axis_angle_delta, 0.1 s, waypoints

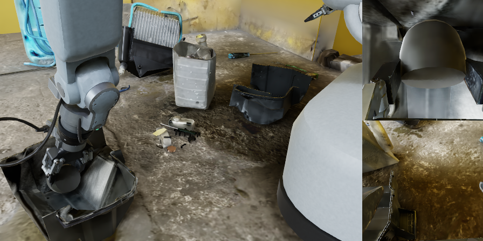R 260 -460 287, 79 13 -60, 15 -99 -2, 101. L 430 456 54, 41 7 -91, -8 -99 -11, 58. Camera -142 735 527, 55 -68 -48, -77 -64 0

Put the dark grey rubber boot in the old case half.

right position: 0.0 0.0 0.0
left position: 0.0 0.2 -0.4; rotation: 0.93 0.10 0.35 0.3; gripper: 1.7
